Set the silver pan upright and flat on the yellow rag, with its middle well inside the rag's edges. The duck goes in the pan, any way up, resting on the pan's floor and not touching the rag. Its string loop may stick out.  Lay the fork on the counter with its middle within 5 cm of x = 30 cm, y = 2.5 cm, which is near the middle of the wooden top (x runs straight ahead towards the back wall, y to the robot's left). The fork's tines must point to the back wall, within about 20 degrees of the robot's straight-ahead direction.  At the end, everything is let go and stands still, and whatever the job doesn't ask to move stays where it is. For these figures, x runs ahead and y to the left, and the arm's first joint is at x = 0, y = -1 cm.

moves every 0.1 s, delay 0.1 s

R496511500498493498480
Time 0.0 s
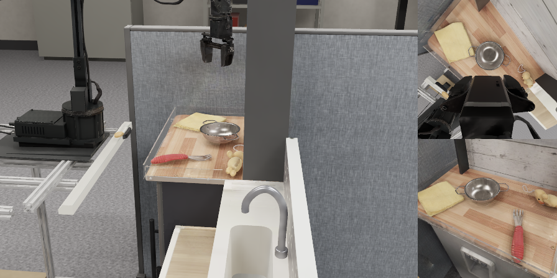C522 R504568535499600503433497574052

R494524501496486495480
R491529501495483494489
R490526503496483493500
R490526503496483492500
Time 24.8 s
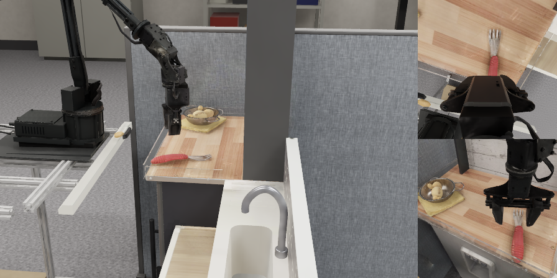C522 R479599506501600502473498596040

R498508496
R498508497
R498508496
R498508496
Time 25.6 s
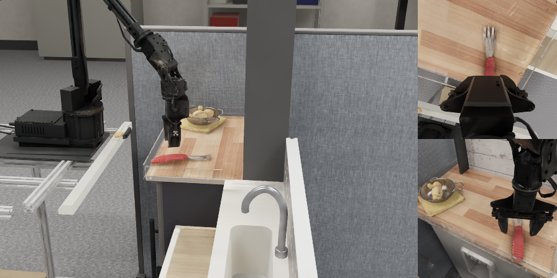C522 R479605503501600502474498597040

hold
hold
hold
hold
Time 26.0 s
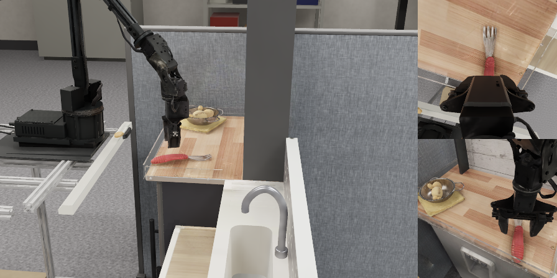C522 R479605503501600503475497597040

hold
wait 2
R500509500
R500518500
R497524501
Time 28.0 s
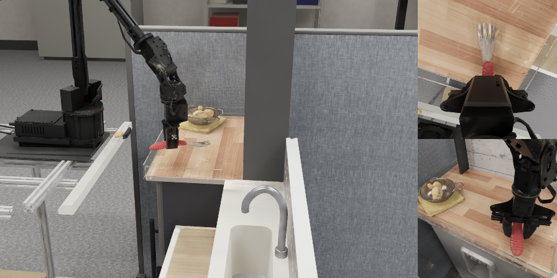C522 R478606504501600504475496597021

R501496498
R501496498
R501496498
R501497499
R501498499
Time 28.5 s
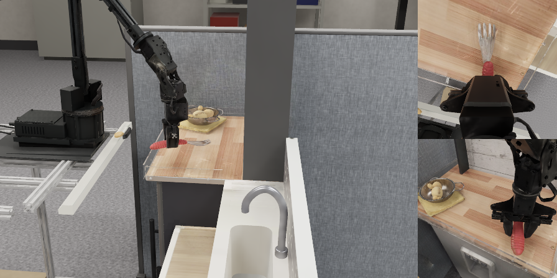C522 R478606503501600504475497597021

hold
hold
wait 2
R508501513500503500490
R516502525500507500490
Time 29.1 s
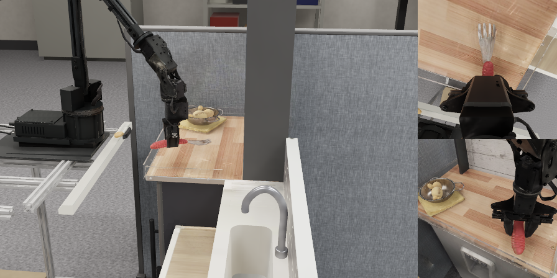C522 R479605503501600503478497598021

R516502526500503499490
R516503528500502500490
R518504531500505501490
R520505534500504501490
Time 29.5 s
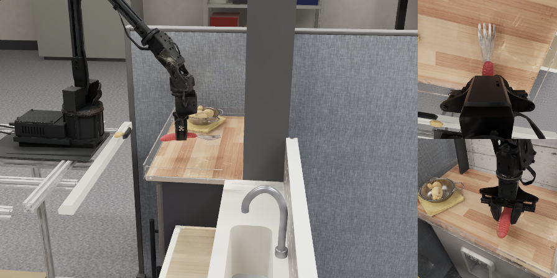C522 R485604513503600503491497600021

R512505524500501501490
R510508522500501501490
R512510522500505500490
R511511522500503501490
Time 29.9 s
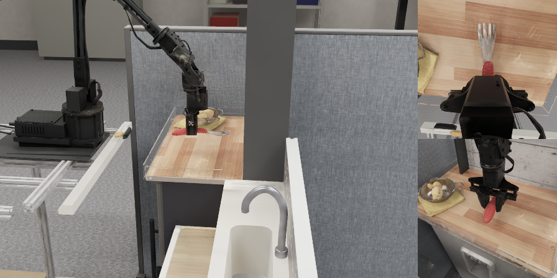C522 R490606522502600503499498600021

R509509518500502501490
R506507512
R503510507
R502512505
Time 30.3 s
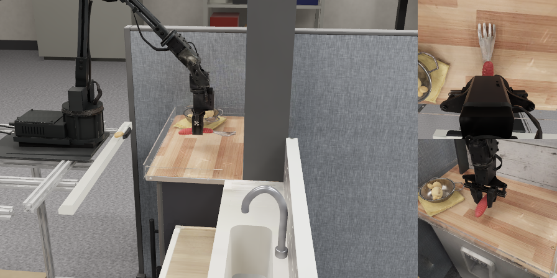C522 R493608527502600502503498600021

R501513504
R500512504
R500511504
R500511504
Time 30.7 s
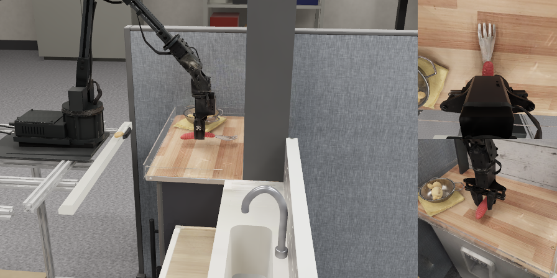C522 R494611528502600502503498600021

R500512504
R498510504
R498506503501499501519
R499504503501499501520
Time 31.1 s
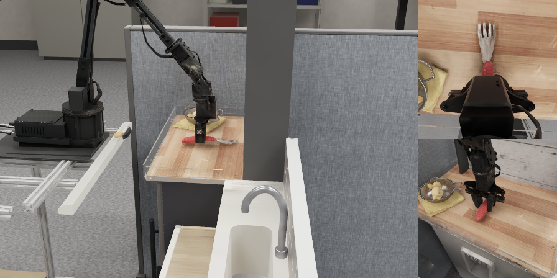C522 R494613528502600502503498600023

R500504503500499500516
R499504502
R498504503
R499503502
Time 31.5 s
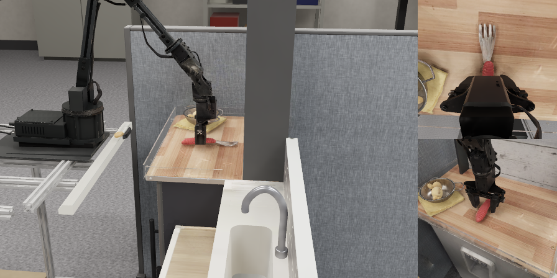C522 R495613529503600502503498600040

R499502501
hold
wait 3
R500486501
R500473500
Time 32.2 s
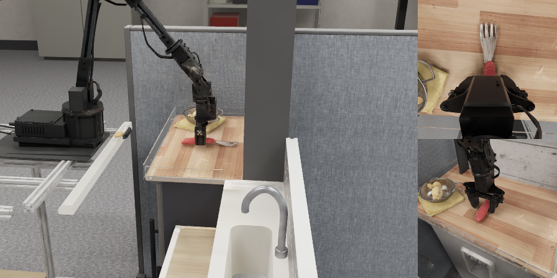C522 R494614529502600502502498600040

R500459500
R501449500
R499447500500500497500
R496448500500500497500
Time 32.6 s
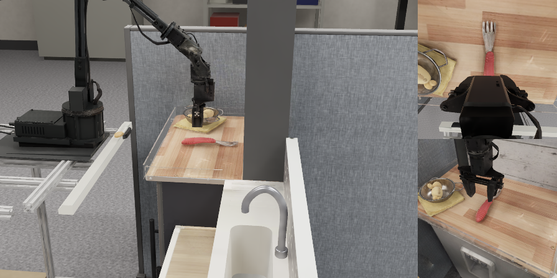C522 R493600529499600503502497600040

R496453500500500497500
R496458500500500497500
R498475499
R500489499
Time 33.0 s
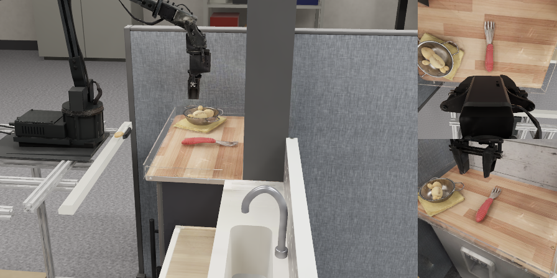C522 R491584530501600503502497600040

R500495499
R500496499
R500496499
R499496499
R500496499
R500498499
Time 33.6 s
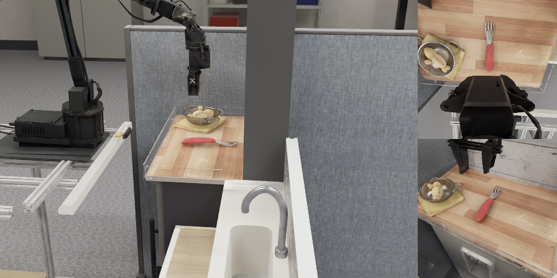C522 R491583530502600503502497600040

hold
hold
hold
hold
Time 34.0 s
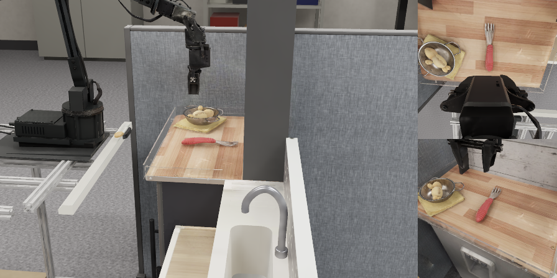C522 R491583530502600503502497600040

hold
hold
hold
hold
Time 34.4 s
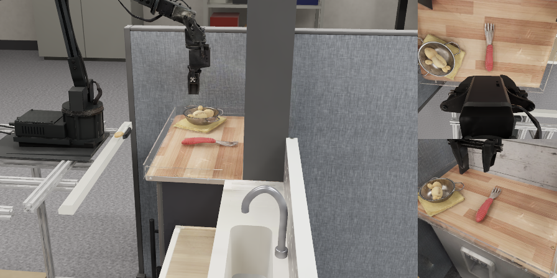C522 R491582530502600503502497600040

hold
hold
hold
hold
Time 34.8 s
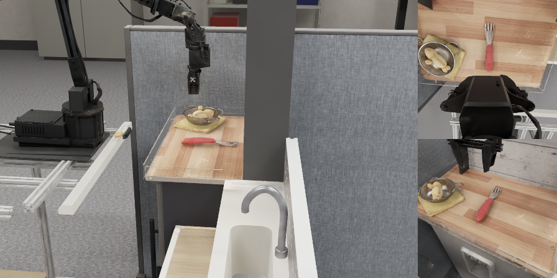C522 R491582530502600503502497600040

done
